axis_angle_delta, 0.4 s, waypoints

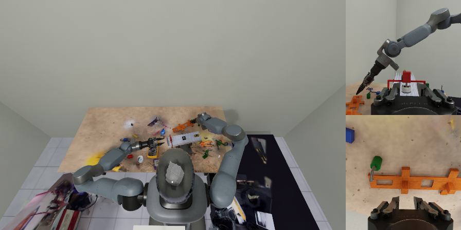R 739 -158 71, 54 29 -79, -47 88 0, 30. L 428 107 222, 21 -98 0, -98 -21 1, 35. Camera -122 -9 1254, 62 3 -78, 1 -100 -3

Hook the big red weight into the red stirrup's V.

right position: 0.0 0.0 0.0; rotation: 0.69 -0.03 -0.73 0.1; gripper: 3.1
left position: -1.6 10.7 -4.1; rotation: 0.93 0.27 0.26 3.4; gripper: 3.6
